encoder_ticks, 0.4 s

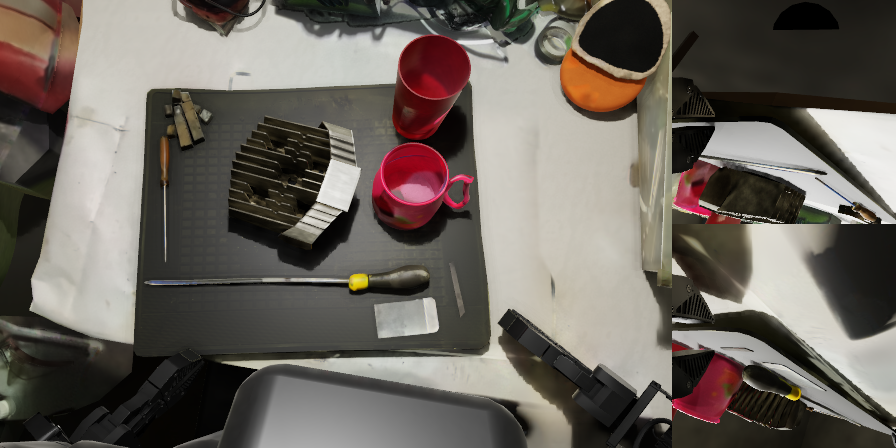R joints -70 -100 142 -121 75 10 -33, 213 -230 40, 53 76 -37, -7 47 88, 25. L joints 94 29 10 -131 111 11 -27, 84 216 29, 76 -46 -45, 54 7 84, 7. Camera 151 21 856, 20 2 -98, 16 -99 1
1247,912,3661,672,2896,2165,1669,25,3119,2381,2160,557,3314,2178,1736,7

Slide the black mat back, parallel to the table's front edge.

1218,960,3601,754,2837,2017,1584,26,3137,2378,2169,537,3316,2177,1740,0
